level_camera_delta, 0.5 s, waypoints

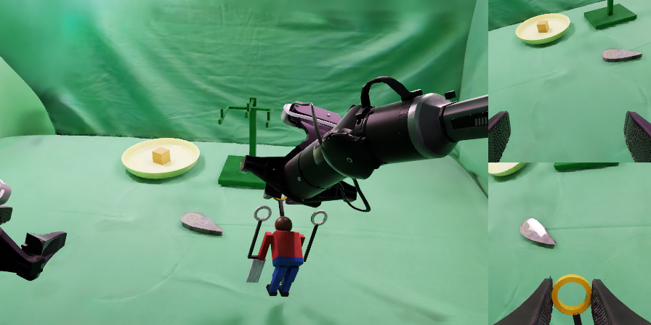R 55 351 565, -29 70 65, 94 34 6, 28. L -289 360 491, 33 36 87, 90 16 -40, 89. Camera 511, 0 47 88, 100 0 0

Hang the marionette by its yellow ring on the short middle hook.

R479436452538471521495 L576424474487545503482
